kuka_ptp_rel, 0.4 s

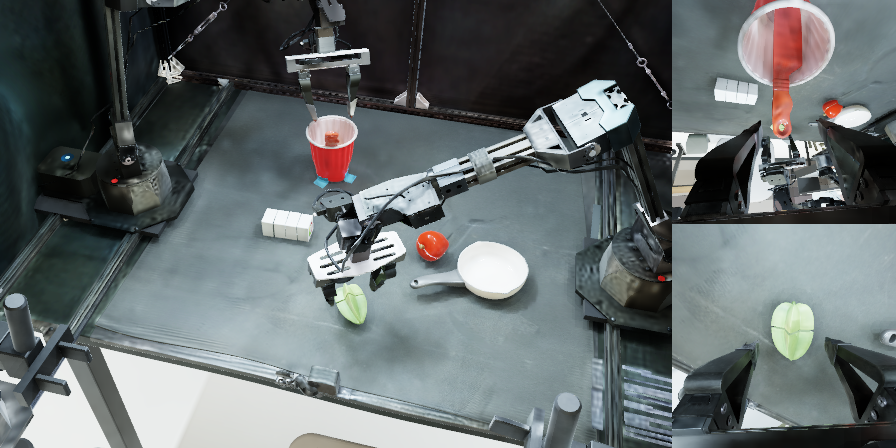R joints 23 29 -9 -11 66 82, -166 -5 56, 14 12 -98, 59 -81 -2, 67. L joints 37 9 3 -27 84 -73, 138 107 180, -41 -21 -89, 40 -92 3, 58. Camera -858 -157 931, 68 18 -71, 25 -97 0

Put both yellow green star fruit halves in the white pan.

R: PTP_REL {A1 -0.07, A2 1.30, A3 0.13, A4 -0.14, A5 -1.41, A6 0.24}
R: GRIP(67.2)
L: GRIP(57.6)
